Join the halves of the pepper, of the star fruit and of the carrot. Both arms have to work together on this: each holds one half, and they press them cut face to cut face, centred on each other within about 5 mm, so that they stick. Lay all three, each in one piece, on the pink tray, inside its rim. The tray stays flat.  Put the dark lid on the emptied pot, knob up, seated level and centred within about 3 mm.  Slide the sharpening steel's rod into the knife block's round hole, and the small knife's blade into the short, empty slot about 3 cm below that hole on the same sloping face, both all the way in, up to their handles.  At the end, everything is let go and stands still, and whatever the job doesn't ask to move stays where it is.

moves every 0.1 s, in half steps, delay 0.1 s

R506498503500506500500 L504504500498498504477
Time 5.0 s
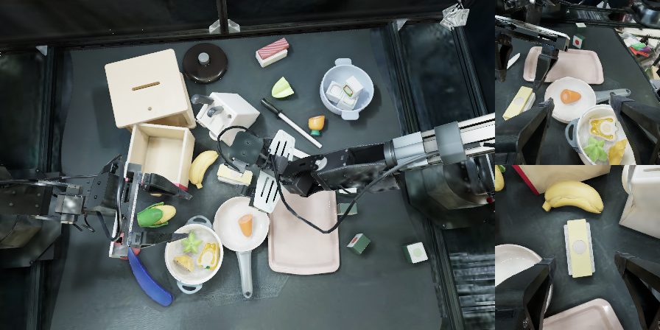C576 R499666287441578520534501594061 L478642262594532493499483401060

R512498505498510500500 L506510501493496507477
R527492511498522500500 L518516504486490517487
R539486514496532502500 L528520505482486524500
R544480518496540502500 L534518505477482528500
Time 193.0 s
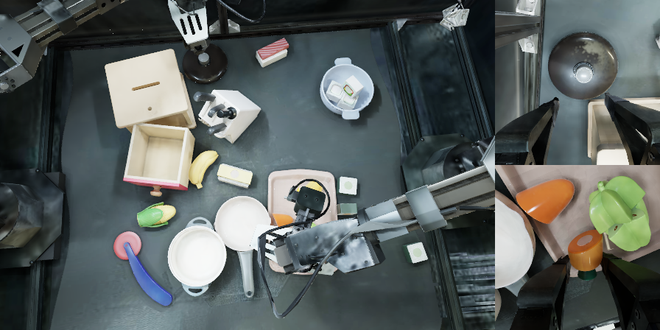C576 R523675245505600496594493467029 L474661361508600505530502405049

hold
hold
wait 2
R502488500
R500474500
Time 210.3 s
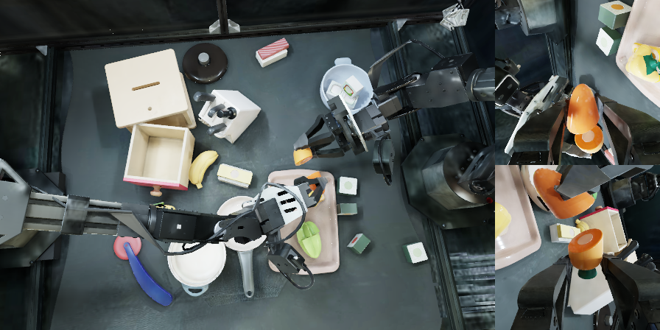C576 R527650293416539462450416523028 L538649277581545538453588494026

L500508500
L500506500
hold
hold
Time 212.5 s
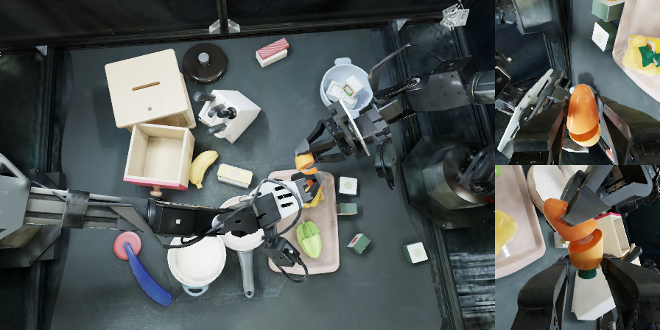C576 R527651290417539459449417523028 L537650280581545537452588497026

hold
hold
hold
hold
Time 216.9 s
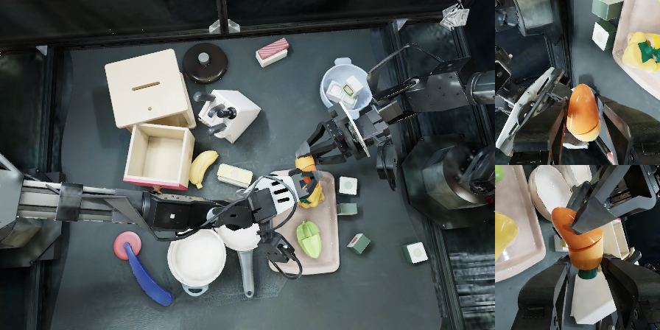C576 R528651289418538458450416522028 L536650280583546533453588497026

R499500508 L507500495
R499500508 L509500495
R499500508 L509500495
R499500506 L509498495
R499500508 L509498495
R499500506 L509498495
R499500508 L509498495
R499500506 L509498495
R499500508 L509498495
R499500508 L509498495
R499500508 L509498495
R499500508 L509498495
R500500504 L506498497
R500500500 L504498498
R502500502500502500522 L502500498
R500498502500500500522 L500500502
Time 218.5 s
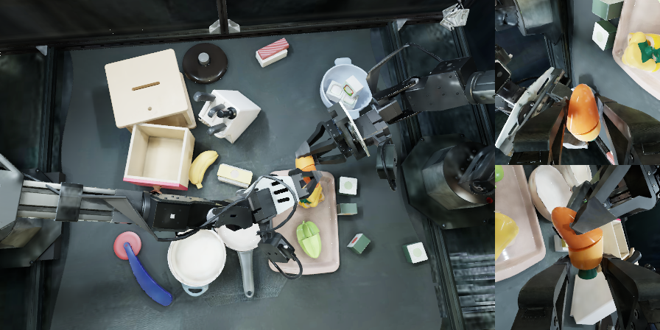C576 R528651289418538457450416522030 L536650280582545534453588497026

R500500502500500500518
R495498510 L501502486
R502494516 L505500474502506502490
R510488519 L507500475502506500490
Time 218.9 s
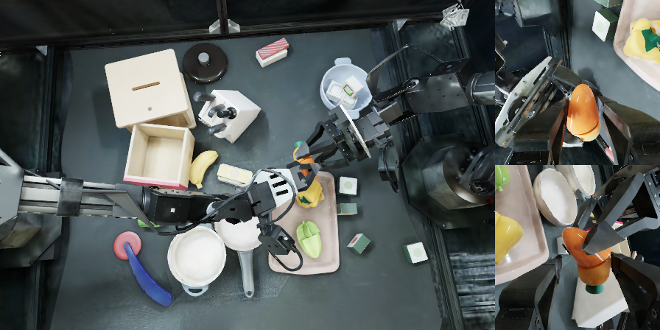C576 R528651287419539455449417520048 L535650284582545536453588496026

R531480531 L507498475502506500490
R550472547498506500500 L506498477
R544474546492498503500 L506500480
R531482537485488505500 L506498480
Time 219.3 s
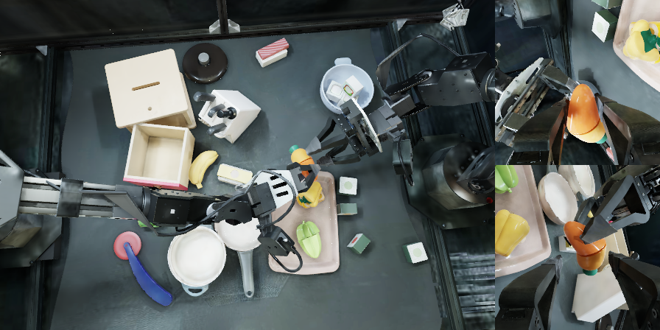C576 R534648290420538453448417520048 L535650283582545535453588497026

R515486530481478508500 L502500496502496502490
R507488531481476510500 L501498508506486505490
R503488528485482509500 L498502522509474511490
R499490528489488507500 L495506528509466515490
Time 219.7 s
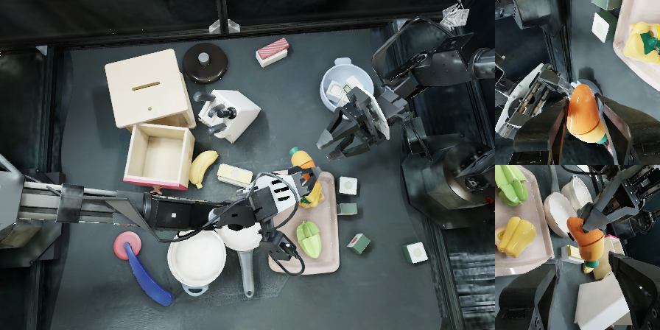C576 R539646291428528436448417522048 L535649283578546542450587498026

R495494526495496506500 L490510523504464522490
R494494523 L484510517499466530490
R494494523500506502500 L481512508493472535490
R493494525502508502500 L482514498486478537490
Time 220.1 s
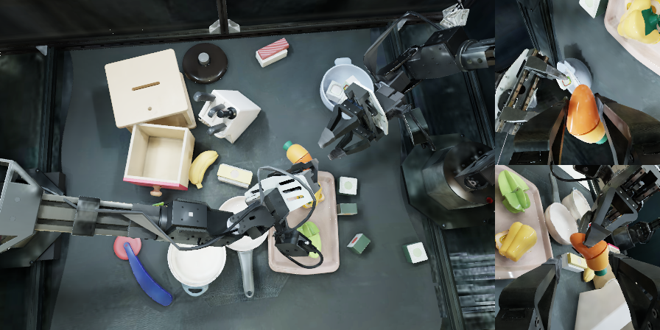C576 R539646291431525432448417522048 L533650287560556557437577490026

R493496525502508502500 L483516490480486536490
R493496525502508502500 L483516484478490538490
R494496520500506502500 L486516477474498536490
R495498512 L486514475472502535490
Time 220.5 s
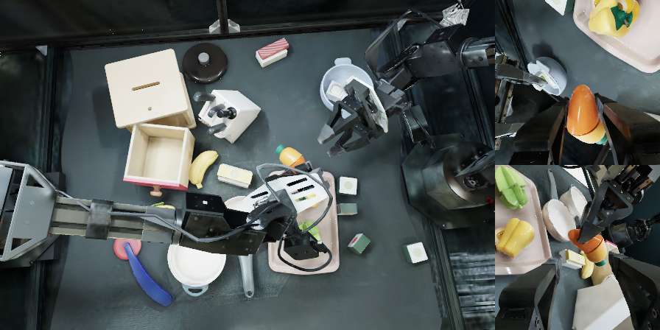C576 R538645293430525434449417522048 L530653285543572554423560480026

R498498504 L491516473469508531490
L490516477467510529490
L492516475467514525490
L495514471466516523490
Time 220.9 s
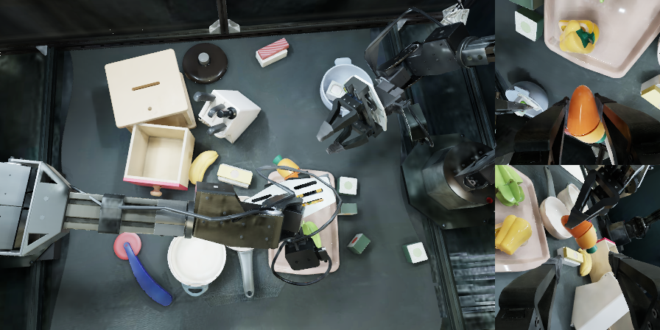C576 R538645294429525434450417523048 L527656278528589535410537478026

L497516470466520519490
L497518468464522517490
L501520468465524513490
L501522466465526511490
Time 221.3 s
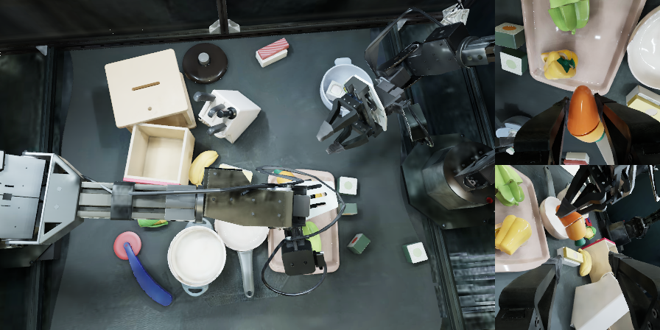C576 R538645294429525434450417523048 L526659271520597513403522486026

L501530466465528509490
L501534468465528505490
L504524482476516502490
L503522488482512500490
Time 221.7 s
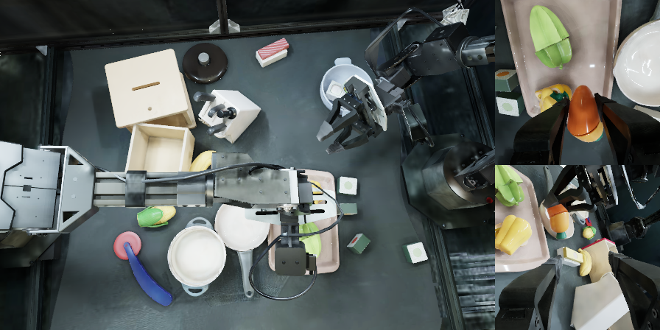C576 R538645294429525434450417523048 L525664264516598492401516499026

L503526488484512500490
L503526488484510500490
L504524496490504501490
L506522505494502499490
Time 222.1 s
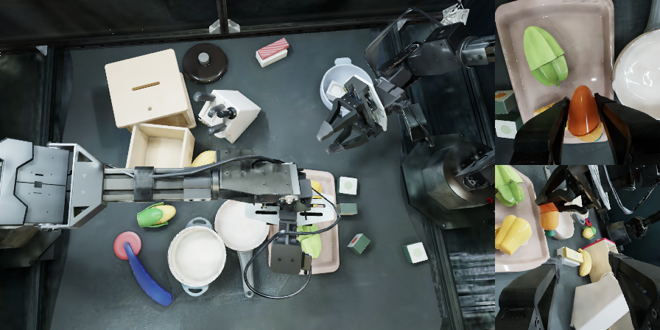C576 R538645294429525434450417523048 L525668261513598484401514504026

L505520507
L506516505
L501516506
L499520508
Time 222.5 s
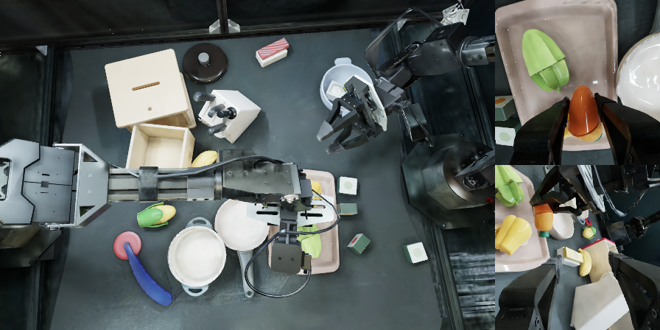C576 R538645294429525434450417523048 L526670261515597483401516505026

L497522506
L495522508
L495516508
L497512508
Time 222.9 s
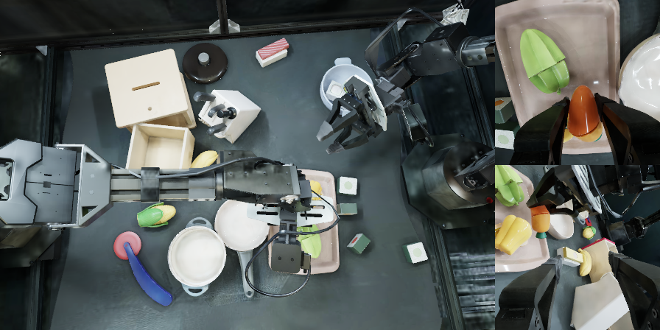C576 R538645294429525434450417523048 L526671261515597483401516505026

L497510508
L495508508
L497506506
L498504504
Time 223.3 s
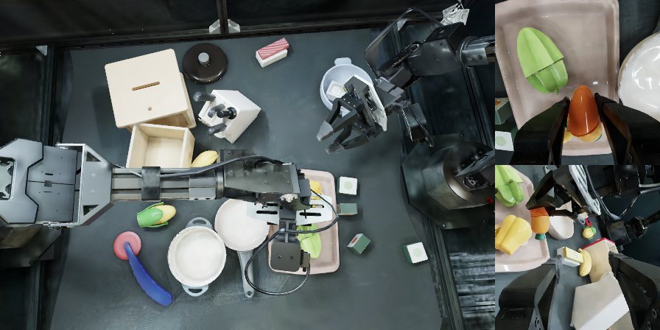C576 R538645294429525434450417523048 L526672262514597482401515504026

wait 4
L498500502
L498496502
L493492505
L491488511
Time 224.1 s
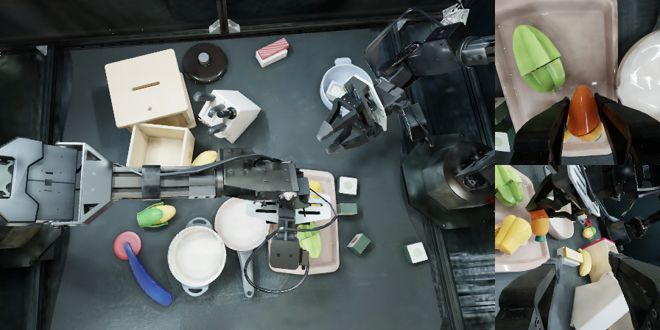C576 R538645294429525434450417523048 L525673262513597482401514504026

L489478513
L490468515
L493460513
L493460511
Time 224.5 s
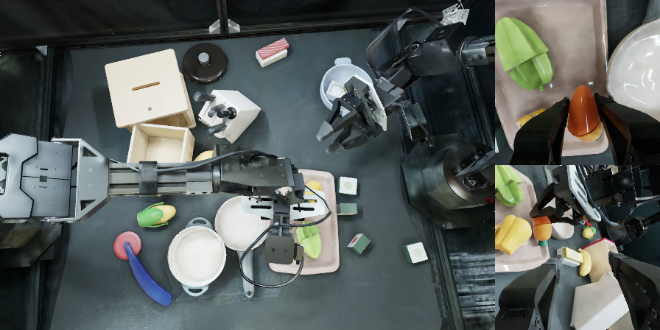C576 R538645294429525434450417523048 L522673264512598482401513504026

L495464508
L499466506
L502472502501500494517
L504474502501500494517
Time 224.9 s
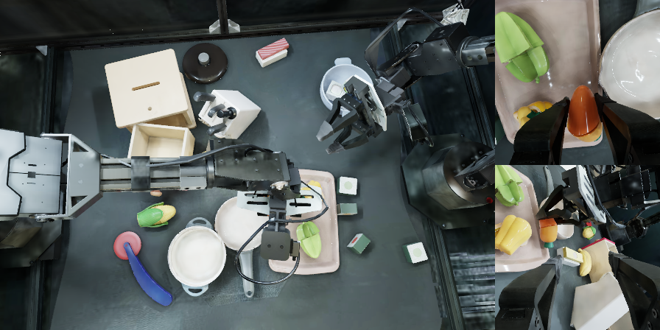C576 R538645294429525434450417523048 L520672266512598482401513504027

L504476500500500496515
L506476501
L506476501
L508478501
